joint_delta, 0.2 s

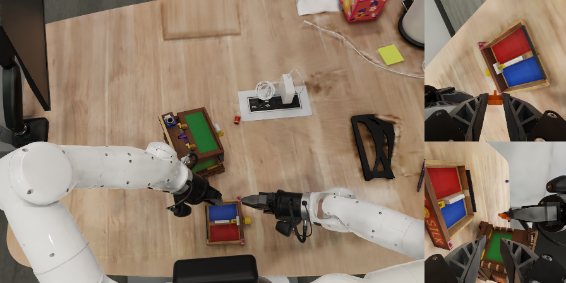R joints -2 -11 -46 -115 -49 -21 -28, 294 -105 120, 24 91 -35, 10 33 94, 19. L joints 147 69 -119 -113 26 -23 10, 294 -22 127, -16 -55 -82, 40 72 -57, 17. Camera 16 -1 1169, 40 -2 -91, -7 -100 -1

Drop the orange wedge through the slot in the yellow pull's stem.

R535568501435714456718499 L509567477486657557497483
